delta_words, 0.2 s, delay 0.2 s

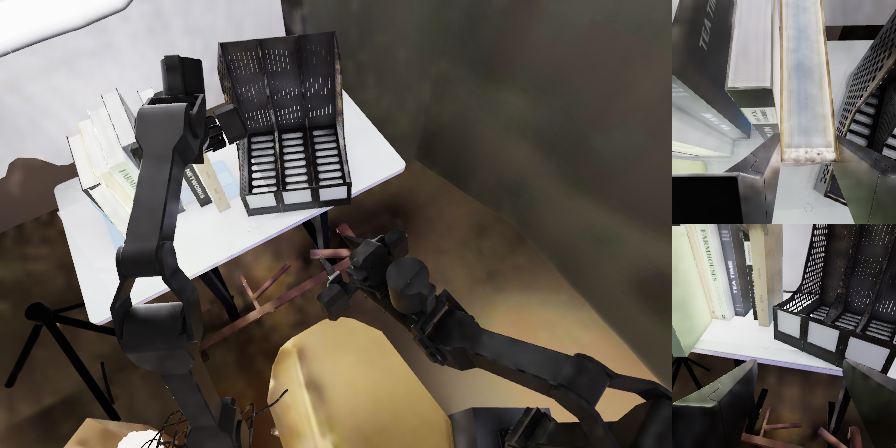R -14 636 306, -67 25 70, 73 1 69, 57. L -281 569 494, -32 78 54, 86 1 51, 27. Camera 798, -2 87 49, 100 2 0

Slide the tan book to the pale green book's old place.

R right 0 close 1 L left 13 down 11 away 14 tipaway 0 close 27
